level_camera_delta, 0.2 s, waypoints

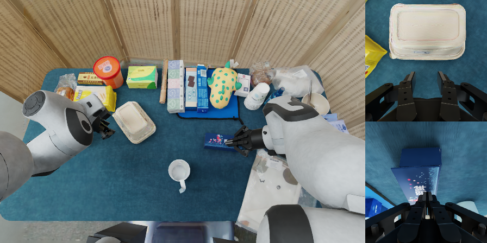R 196 788 214, -69 72 7, -13 -3 -99, 1. L -298 740 264, 18 97 15, 63 0 -78, 37. Camera 845, 0 93 37, 100 0 0

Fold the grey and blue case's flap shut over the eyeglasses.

R500504505503501500499 L502503502500500499501
